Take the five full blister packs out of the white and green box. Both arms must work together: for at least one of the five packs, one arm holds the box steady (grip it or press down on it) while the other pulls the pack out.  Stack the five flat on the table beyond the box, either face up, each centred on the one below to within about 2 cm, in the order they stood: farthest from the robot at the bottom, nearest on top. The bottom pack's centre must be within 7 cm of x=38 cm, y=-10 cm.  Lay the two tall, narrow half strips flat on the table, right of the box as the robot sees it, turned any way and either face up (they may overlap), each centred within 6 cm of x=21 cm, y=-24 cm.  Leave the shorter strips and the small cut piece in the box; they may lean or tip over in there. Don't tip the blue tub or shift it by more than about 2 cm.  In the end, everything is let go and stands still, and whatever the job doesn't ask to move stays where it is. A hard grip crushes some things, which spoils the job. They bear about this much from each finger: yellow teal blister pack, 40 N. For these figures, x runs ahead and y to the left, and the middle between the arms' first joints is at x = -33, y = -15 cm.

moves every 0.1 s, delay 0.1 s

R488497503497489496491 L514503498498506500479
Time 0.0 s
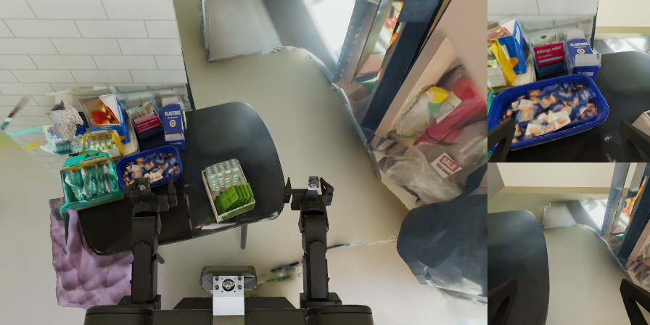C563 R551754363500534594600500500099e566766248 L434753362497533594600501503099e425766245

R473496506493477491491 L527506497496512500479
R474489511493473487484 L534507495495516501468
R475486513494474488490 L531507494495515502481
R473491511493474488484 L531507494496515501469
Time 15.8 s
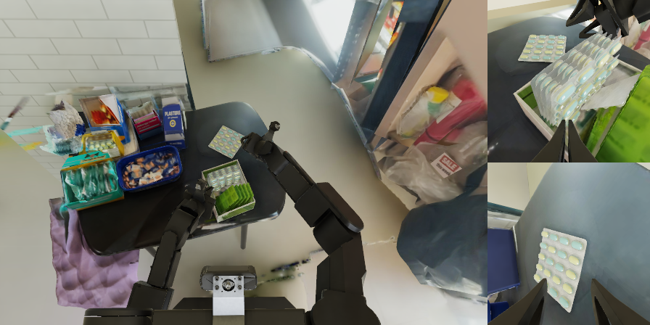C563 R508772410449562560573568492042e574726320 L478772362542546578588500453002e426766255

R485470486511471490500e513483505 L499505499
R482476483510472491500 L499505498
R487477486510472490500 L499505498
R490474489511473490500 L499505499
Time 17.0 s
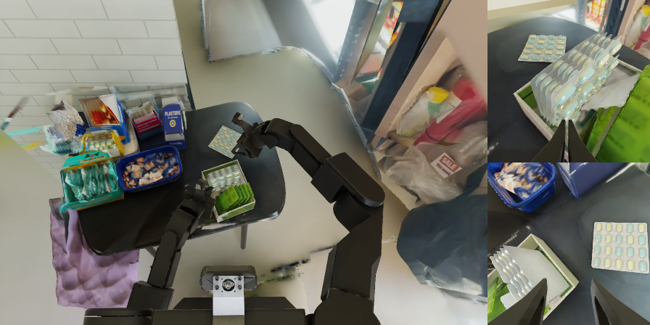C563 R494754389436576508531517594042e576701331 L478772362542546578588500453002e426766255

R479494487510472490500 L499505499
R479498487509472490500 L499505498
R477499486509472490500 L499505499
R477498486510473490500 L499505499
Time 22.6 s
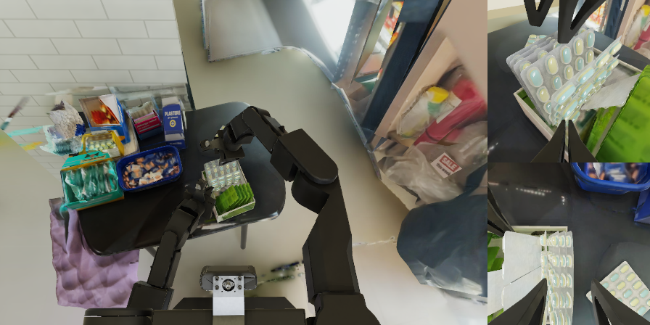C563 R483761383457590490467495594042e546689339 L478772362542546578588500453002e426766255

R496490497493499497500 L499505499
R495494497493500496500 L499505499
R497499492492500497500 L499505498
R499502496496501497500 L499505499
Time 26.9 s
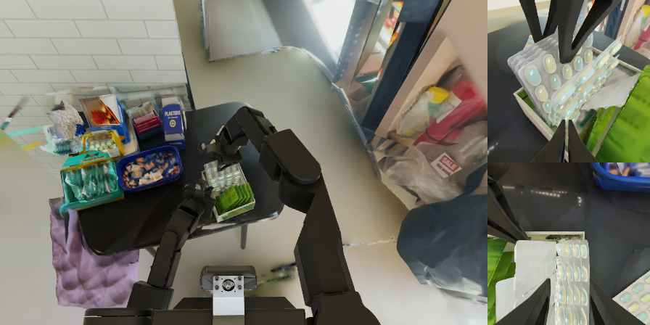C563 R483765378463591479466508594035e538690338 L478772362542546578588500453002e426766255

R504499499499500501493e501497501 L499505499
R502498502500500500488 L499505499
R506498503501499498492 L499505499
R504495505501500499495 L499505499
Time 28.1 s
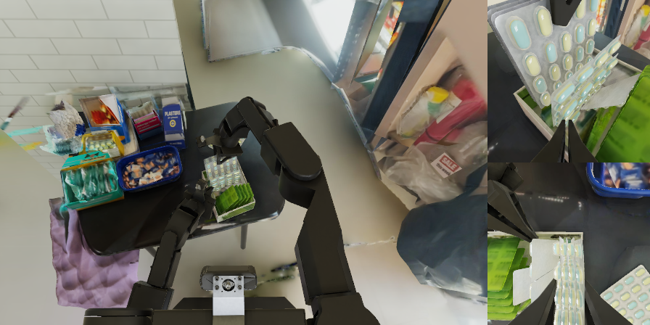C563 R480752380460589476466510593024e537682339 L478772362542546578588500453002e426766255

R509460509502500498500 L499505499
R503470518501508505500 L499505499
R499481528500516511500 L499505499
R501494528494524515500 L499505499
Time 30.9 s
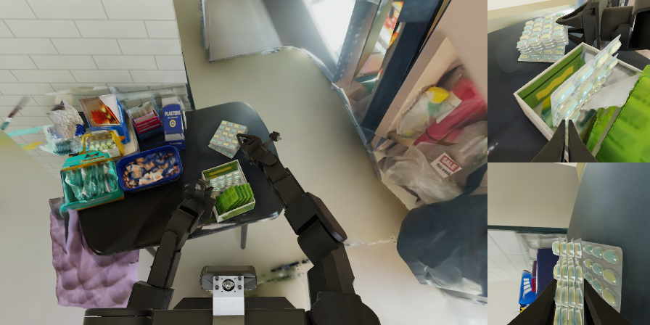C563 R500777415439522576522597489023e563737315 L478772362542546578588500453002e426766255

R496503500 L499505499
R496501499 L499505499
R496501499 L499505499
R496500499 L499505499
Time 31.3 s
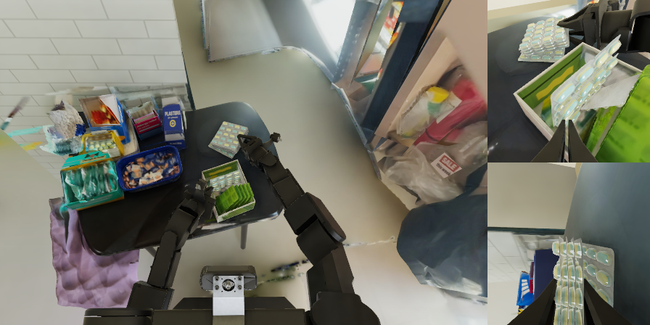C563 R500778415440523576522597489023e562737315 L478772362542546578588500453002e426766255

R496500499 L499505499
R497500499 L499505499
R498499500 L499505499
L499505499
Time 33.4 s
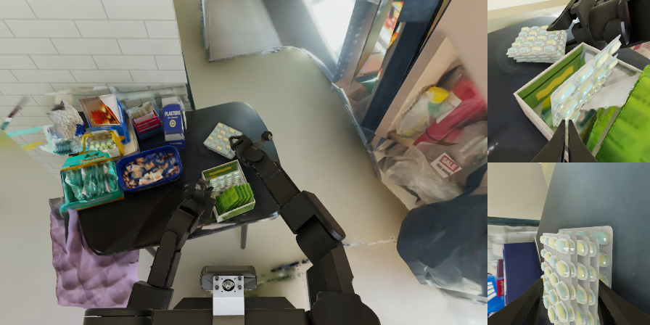C563 R496780411451553569550582473049e565735316 L478772362542546578588500453002e426766255

R529476493503489487500 L499505499
R524460494509478488500 L499505499
R519455495513474487496e539473504 L499505499
R511462492514473487500e531475504 L499505499
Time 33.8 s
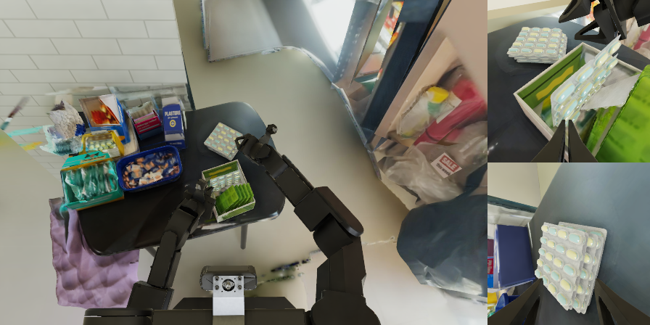C563 R503769407444556561568573495048e575728318 L478772362542546578588500453002e426766255

R500476483510472489492 L499505499
R500484481510472486495 L499505499
R505482486511474486492 L499505499
R505482487511474487495 L499505499
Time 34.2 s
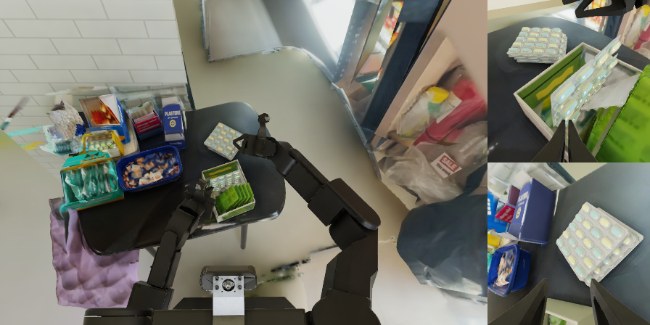C563 R498761398429557542571561535038e581719321 L478772362542546578588500453002e426766255

R504484486511474487493 L499505499
R505487486511475487500e506480507 L499505499
R505490487511475487490e503482507 L499505499
R505492488510476488493 L499505499
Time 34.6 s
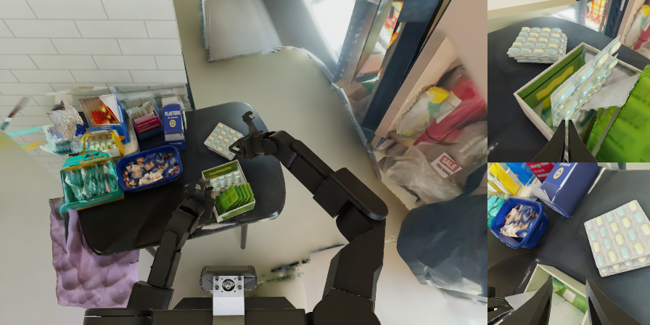C563 R493754389425563520555542572028e583711324 L478772362542546578588500453002e426766255

R505494489510476487500 L499505499
R502494489510475487500 L499505499
R497497487510474487500 L499505499
R492499485510474488500 L499505499
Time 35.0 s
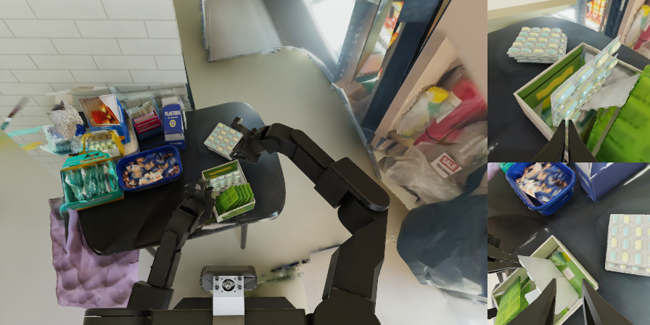C563 R493752382432574502527523593024e580704328 L478772362542546578588500453002e426766255

R492501484510473488500 L499505499
R494503485510474488500 L499505499
R494503486511474488500e478489510 L499505499
R493502485511474488500e477491509 L499505499
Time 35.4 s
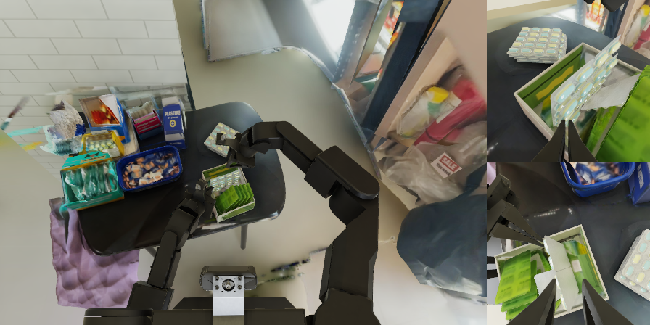C563 R490754372448585489488506599024e572698333 L478772362542546578588500453002e426766255

R491506488508480492500 L499505499
R493509493506484493500 L499505499
R499507499503493496500 L499505499
R501503504 L499505499
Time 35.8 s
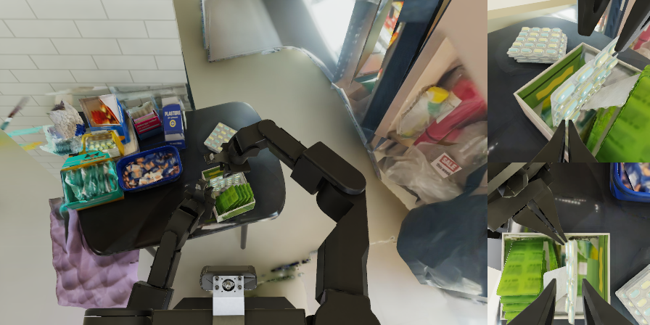C563 R486757367459590484464500593024e565698335 L478772362542546578588500453002e426766255

R504500505 L499505499
R505500505 L499505499
R505500504 L499505499
R504500505 L499505499
R504499504 L499505499
R504499503 L499505499
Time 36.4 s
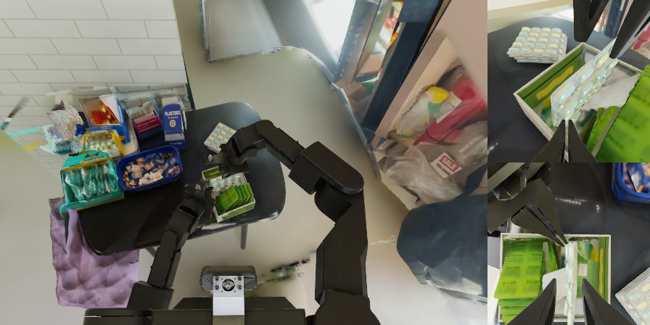C563 R486757368459590485465500594024e564697335 L478772362542546578588500453002e426766255

R503499502 L499505499
L499505499
R502501501 L499505499
R502500501 L499505499
R502500501 L499505499
L499505499
R502503501 L499505499
R503506501 L499505499
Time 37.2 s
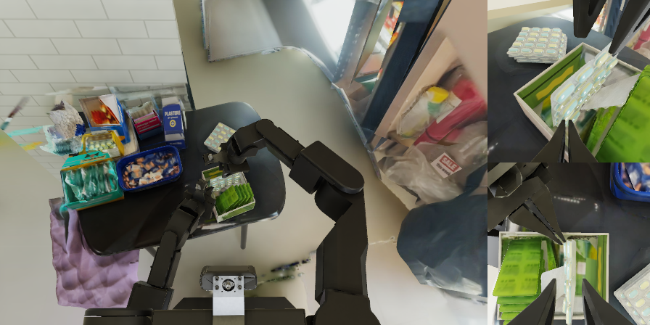C563 R487757368459590485465499594024e564697335 L478772362542546578588500453002e426766255

R503509501 L499505499
R502508499 L499505499
R500508499 L499505499
R500511498 L499505499
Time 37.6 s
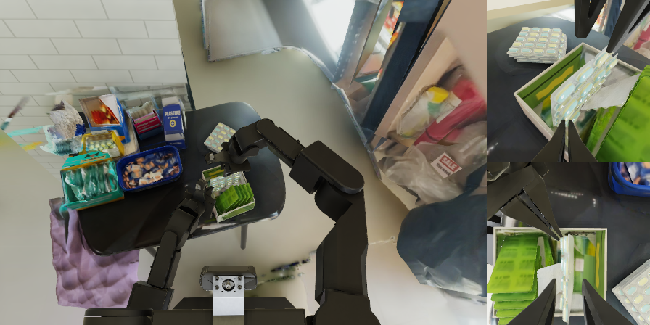C563 R488758370460591487465498594024e564697335 L478772362542546578588500453002e426766255

R499513497 L499505499
R496512495 L499505499
R495511495 L499505499
R494511497 L499505499
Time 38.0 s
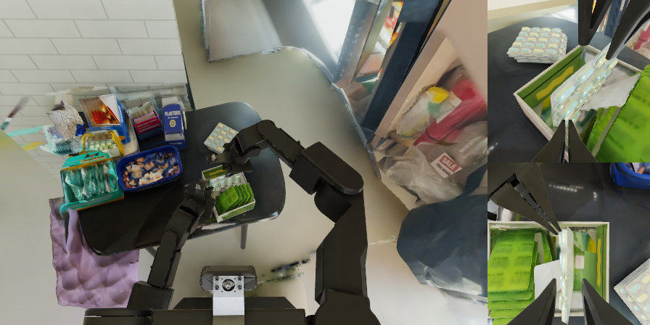C563 R489761370461591487466498594024e564698335 L478772362542546578588500453002e426766255

R493512497 L499505499
R490511495 L499505499
R488507493 L499505499
R488504493 L499505499
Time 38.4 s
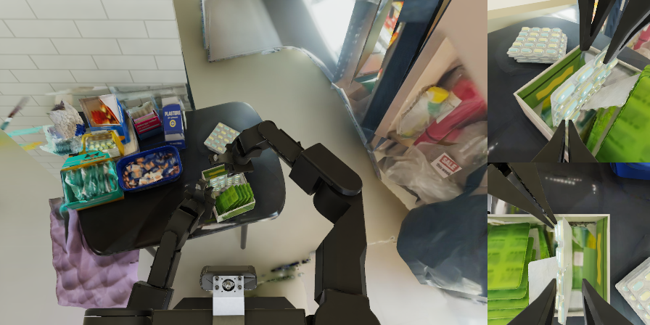C563 R490763371461591488467499594024e564699335 L478772362542546578588500453002e426766255

R490503494 L499505499
R490503493 L499505499
R490503493 L499505499
R489503493 L499505499
R491503494 L499505499
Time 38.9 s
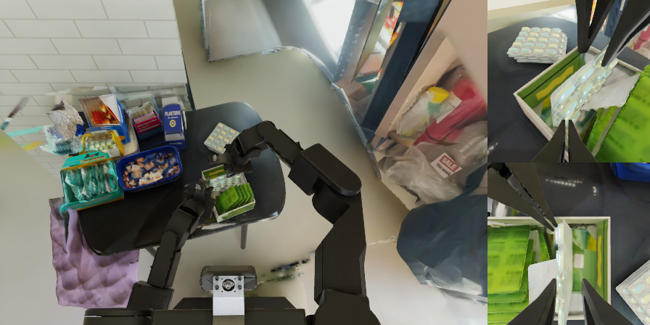C563 R489764371460591487466499594024e563700335 L478772362542546578588500453002e426766255

R495502497 L499505499
L499505499
L499505499
L499505499
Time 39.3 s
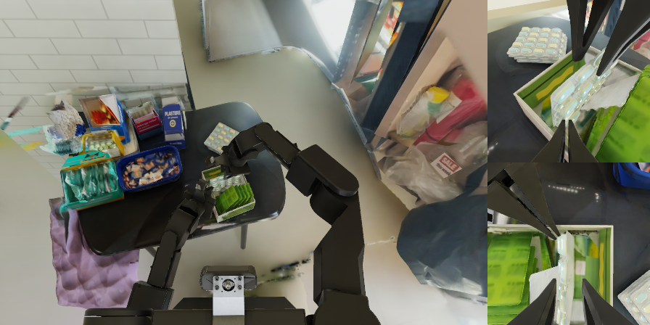C563 R488764370460590486466499594024e562701335 L478772362542546578588500453002e426766255

R498500500500500500489 L499505499
R496500501500500500489 L499505499
R496500504500500500494 L499505499
R496500506 L499505499
R498498505 L499505499
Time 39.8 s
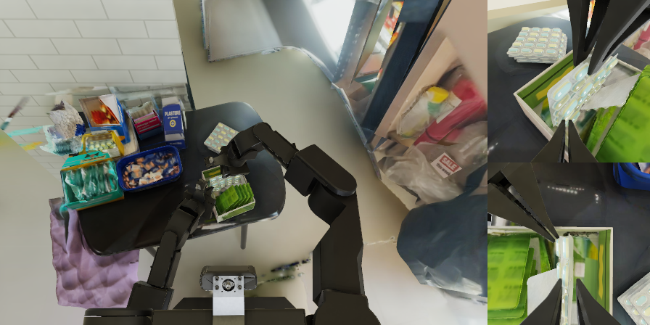C563 R486765370460590485465500594013e561701335 L478772362542546578588500453002e426766255

R499496504 L499505499
R500495502501500500493 L499505499
R500494502501500500493 L499505499
R499486506 L499505499
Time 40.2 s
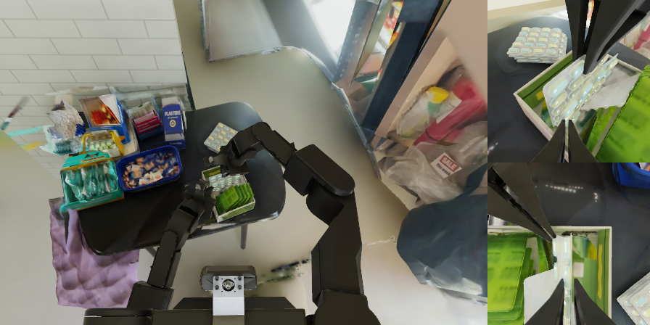C563 R487765371460591486466500594006e560700336 L478772362542546578588500453002e426766255

R497479512 L499505499
R498464513e496470507 L499505499
R499450512e502462507 L499505499
R505448509503499498507 L499505499
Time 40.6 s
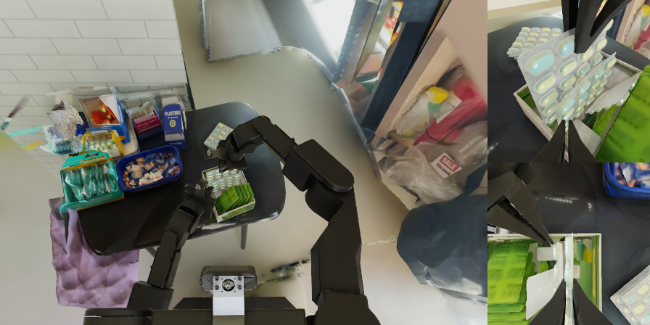C563 R484755373459590484466501594006e559695337 L478772362542546578588500453002e426766255

R506450506 L499505499
R527469514514498504500 L499500499
R544482522525496510500 L499495499
R552496510524496517500 L499485499
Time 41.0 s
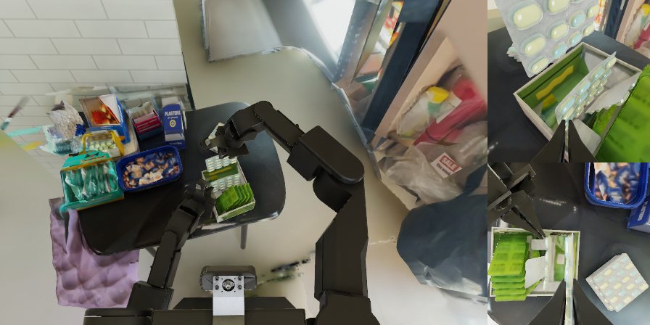C563 R490741379454589500463481591006e568691334 L478772362542548577588500452002e426766255

R549512499525495516500 L499476501
R540518487524493517500 L493464495503500498500
R540516486525493516500 L487454490505500498500
R543519488526493514500 L474453481506499499500
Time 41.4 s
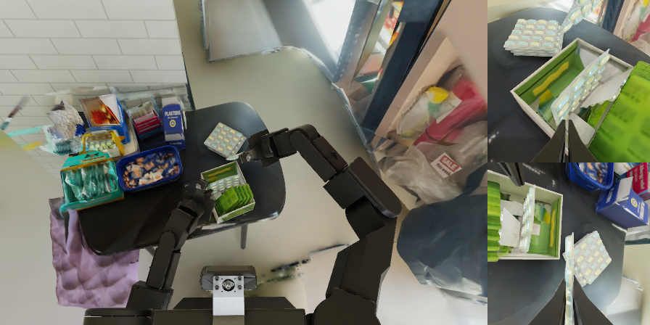C563 R508749381434571527466441573006e593707319 L476768357542553574587499451002e423766253

R544526488526494512500 L468458475506499498500
R538541487524494511500 L464463470506498499500
R532555485521494510500 L464465470506498499500
R524564489517496509500 L479469484506499499500
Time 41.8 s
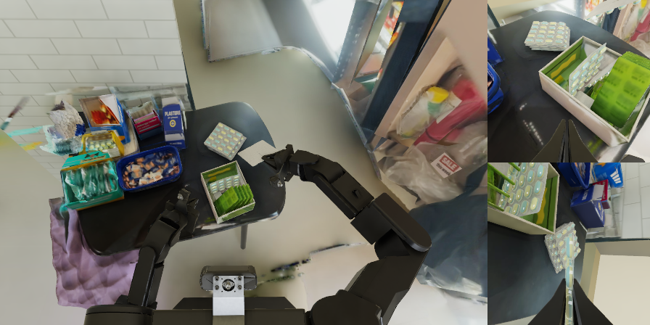C563 R519758379418539542477410537006e606718303 L464760344542552575588498452002e416764243

R524569496516499508500 L490477498506499500500
R516553501507501504500e484531490 L500481505505500498500
R504537500 L501482505505500498500
R501509504 L500481506505499498500
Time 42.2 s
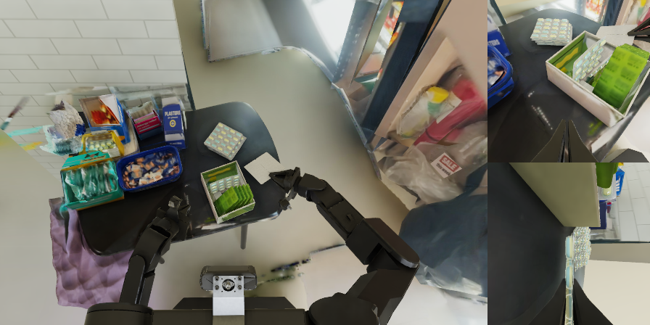C563 R525781375415529545482405527006e603729296 L462760342541553574588499452002e412762239

R502500507 L500481506505499498500
R502501505500501499517 L501485505504500498500
R499498504500500499517 L501490504
R499496503499500498525 L500495502
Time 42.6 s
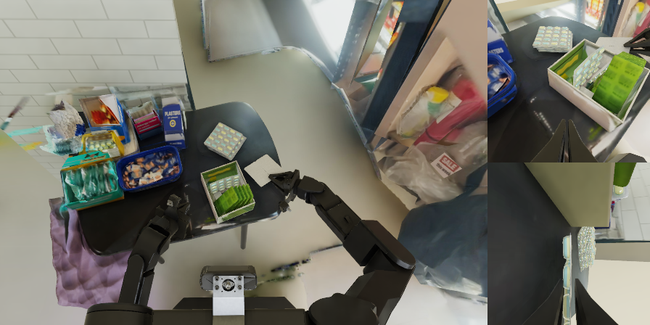C563 R526781376416529546482405527020e602730296 L462756343542550576588500452002e412762240

R499495503498500498516 L500497501
R498491504500499499510
R499488505
R500490505
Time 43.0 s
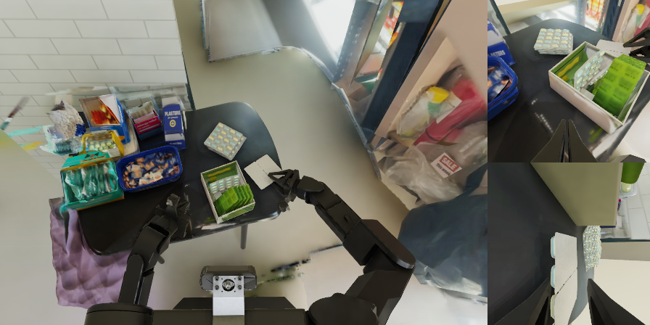C563 R526782377417532545480406529035e602730297 L462755343542549576588500452002e412762240

R501492504
R501492504
R500494503
R500497501
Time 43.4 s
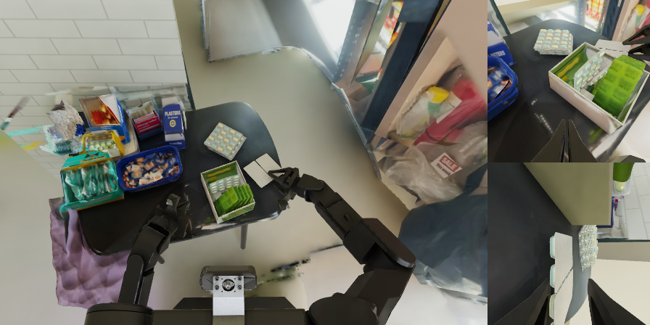C563 R526780378416531545480406528035e602729297 L462755343542549576588500452002e412762240

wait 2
R502499500
R502500500
R502500501
R502500501
R502500501
R502501500
hold
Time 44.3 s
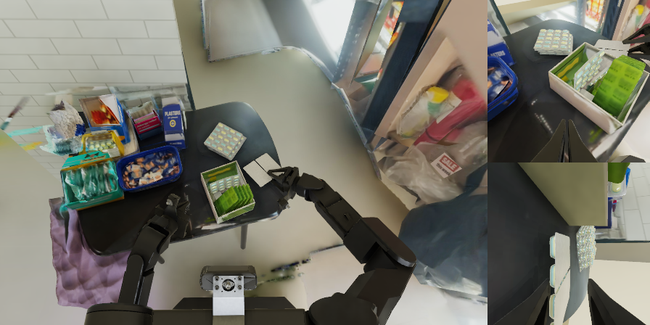C563 R526780378416531545480406528035e602729297 L462755343542549576588500452002e413762240

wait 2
R497501497
R493501495
R489501492
R487501490
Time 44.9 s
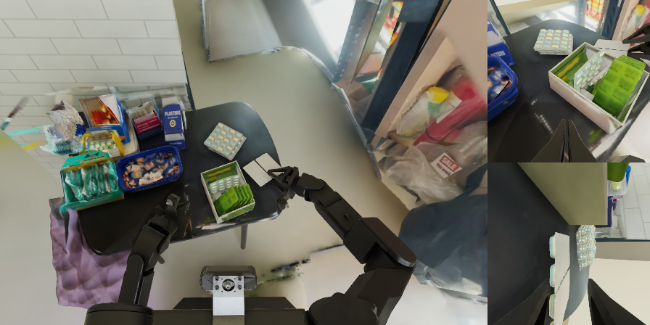C563 R525779378417531546480406528035e602729297 L462755343542549576588500452002e413762240

R490502491494499497500
R492504491489499493500
R497499493485499490500
R500490499484499488500
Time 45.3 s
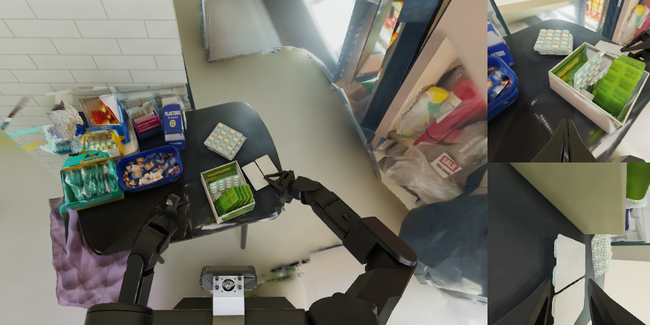C563 R523784373421547539472415544035e603726299 L462755343542549576588500452002e413762240

R502488495488498490500
R503490490490498492500
R507486483494498496500
R509475484
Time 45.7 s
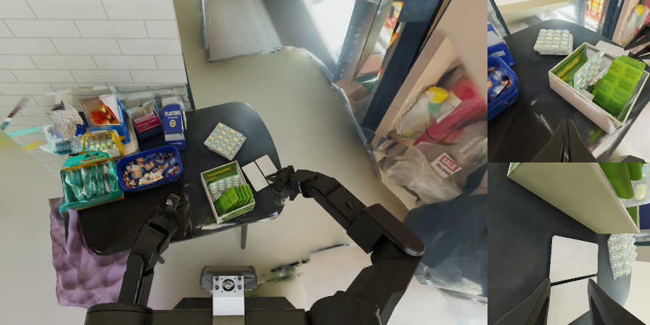C563 R525780370427562529461427557035e606719302 L462755343542549576588500452002e413762240

R508466487
R504461491
R499457495503499501500
R499457496503499501500
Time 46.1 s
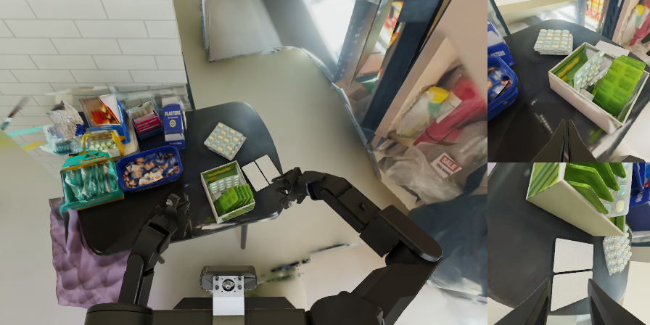C563 R529769365428563529461428557035e612714298 L462755343542549576588500452002e413762240

R499473498
R499487501
R498497501
R498497500
